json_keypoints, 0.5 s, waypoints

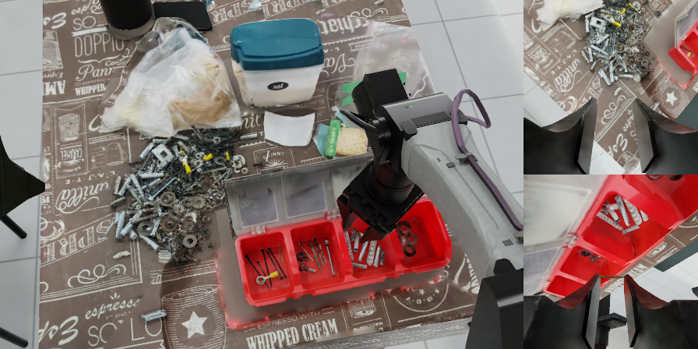R 300 -117 105, 3 2 -100, -69 -72 -4, 25. L 312 309 237, 58 -57 -58, -56 -80 22, 38. Camera -1 -1 868, 45 3 -89, 1 -100 -2
{"right": {"points": [296.3, -119.4, 225.1, 315.5, -101.0, 105.9, 284.5, -133.3, 104.3]}, "left": {"points": [242.7, 377.7, 306.7, 296.2, 286.2, 243.5, 328.6, 332.3, 230.5]}}

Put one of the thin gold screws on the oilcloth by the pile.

{"right": {"points": [273.2, -29.1, 235.8, 281.7, -5.3, 116.8, 277.9, -44.9, 115.3]}, "left": {"points": [242.8, 377.8, 306.5, 296.0, 286.0, 243.4, 328.7, 332.4, 230.2]}}
